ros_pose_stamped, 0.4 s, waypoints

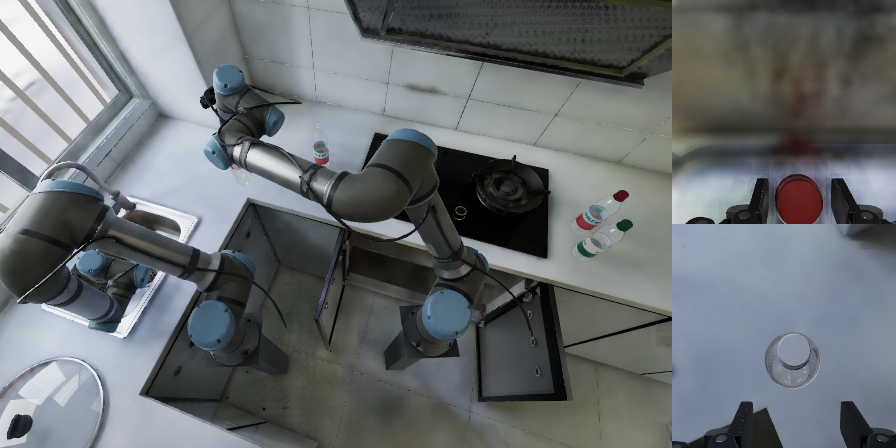R 592 299 272, 26 27 -93, 71 -71 0, 60. L 252 826 -113, 13 36 -93, 94 -34 0, 45. Camera -192 -27 1075, 49 0 -87, -4 -100 -2
right_pose: {position: {x: 0.5921, y: 0.2992, z: 0.2718}, orientation: {x: -0.906, y: -0.376, z: -0.177, w: 0.074}}
right_gripper: {position: 0.0602}
left_pose: {position: {x: 0.2523, y: 0.8262, z: -0.1125}, orientation: {x: -0.804, y: -0.562, z: -0.159, w: 0.109}}
left_gripper: {position: 0.0448}

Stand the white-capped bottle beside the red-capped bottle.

right_pose: {position: {x: 0.6004, y: 0.3070, z: 0.2660}, orientation: {x: -0.907, y: -0.377, z: -0.176, w: 0.074}}
right_gripper: {position: 0.0600}
left_pose: {position: {x: 0.2496, y: 0.8180, z: -0.0972}, orientation: {x: -0.805, y: -0.563, z: -0.155, w: 0.107}}
left_gripper: {position: 0.0440}
